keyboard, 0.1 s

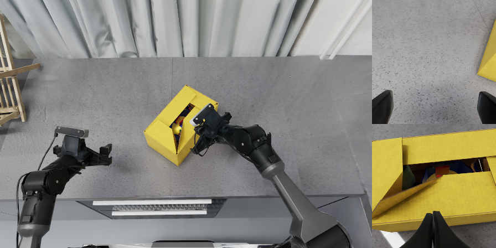R 34 699 350, -52 72 46, 66 1 75, 0. L -273 685 293, 16 70 70, 98 0 -21, 79. Camera 864, 0 88 47, 100 0 0

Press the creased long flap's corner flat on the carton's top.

R> a3 f5 s8 q2 L> a12 r1 s6 q3
